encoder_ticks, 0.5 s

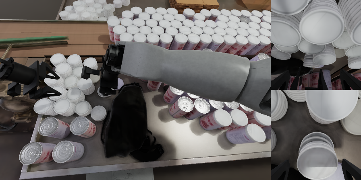R joints -56 -30 88 86 -20 -43 41, 536 28 55, 1 34 -94, 100 -2 0, 78. L joints 66 64 -97 -103 -139 -28 -32, 510 202 125, 12 -46 -88, 97 25 0, 76. Camera 259 -60 550, 45 -9 -89, -8 -100 6
1408,1701,3051,3024,1822,1560,2519,78,2796,2772,943,879,465,1726,1689,76

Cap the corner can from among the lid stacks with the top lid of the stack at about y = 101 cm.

1420,1705,3051,3009,1823,1559,2506,79,2796,2772,943,879,465,1726,1689,77
